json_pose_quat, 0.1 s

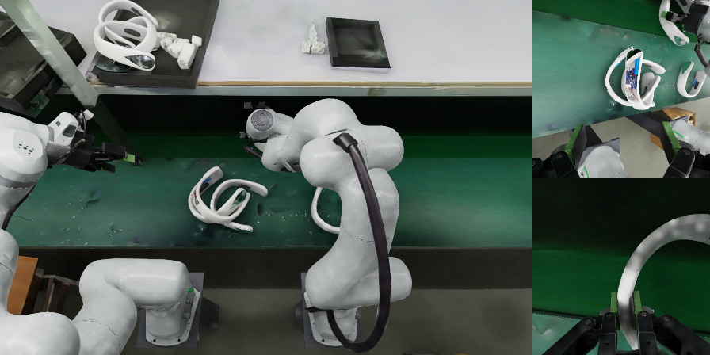R 621 2 85, 45 11 -89, 15 -99 -5, 19. L 332 376 352, 21 -51 -83, 5 -84 53, 88. Camera -102 -48 1116, 46 0 -89, 0 -100 0
{"right": {"position": [0.621, 0.002, 0.085], "rotation": [0.040, -0.969, -0.066, -0.236], "gripper": 0.019}, "left": {"position": [0.332, 0.376, 0.352], "rotation": [0.274, 0.955, 0.054, 0.095], "gripper": 0.088}}

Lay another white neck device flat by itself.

{"right": {"position": [0.634, 0.000, 0.068], "rotation": [0.063, -0.945, -0.195, -0.256], "gripper": 0.000}}
